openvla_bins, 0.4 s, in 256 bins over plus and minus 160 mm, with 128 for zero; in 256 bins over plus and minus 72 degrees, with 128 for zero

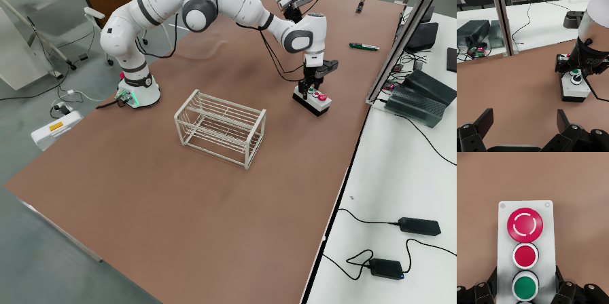R 394 -273 1175, 16 74 66, -81 48 -33, 72. L 381 -548 1207, 49 85 16, -78 52 -36, 88. Camera 844, -2 -59 -81

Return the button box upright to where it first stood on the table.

128 128 128 128 128 128 91 129 128 127 128 128 128 255
